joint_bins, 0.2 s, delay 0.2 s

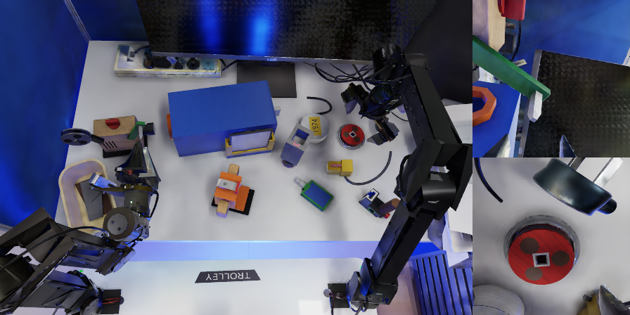R joints -7 119 101 -70 -1 56, 403 -349 69, 0 0 -100, -89 -45 0, 87. L joints -43 92 7 91 -42 -97, 308 182 148, 100 0 4, -4 19 98, 36. Camera 7 -2 856, 37 -3 -93, -2 -100 3

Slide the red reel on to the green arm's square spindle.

128 128 128 128 128 128 255 128 126 127 126 129 127 104
